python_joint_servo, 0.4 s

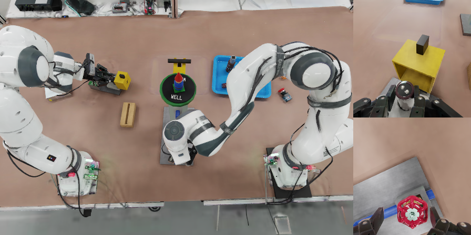R joints 21 40 67 -123 -52 127 -121, 36 18 82, 2 -1 -100, -89 45 -3, 72. L joints -27 18 26 -139 -85 123 151, 467 372 72, 13 -76 -64, -99 -17 -1, 29. Camera -194 11 1120, 37 1 -93, -3 -100 -2
right.servo_j([0.373, 0.702, 1.162, -2.153, -0.905, 2.217, -2.117])
right.gripper.move(0.072)
left.servo_j([-0.467, 0.311, 0.452, -2.433, -1.487, 2.153, 2.637])
left.gripper.move(0.029)

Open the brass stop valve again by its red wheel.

right.servo_j([0.139, 0.623, 1.421, -2.233, -0.800, 2.156, -2.160])
left.servo_j([-0.457, 0.360, 0.442, -2.413, -1.507, 2.140, 2.660])
left.gripper.move(0.000)
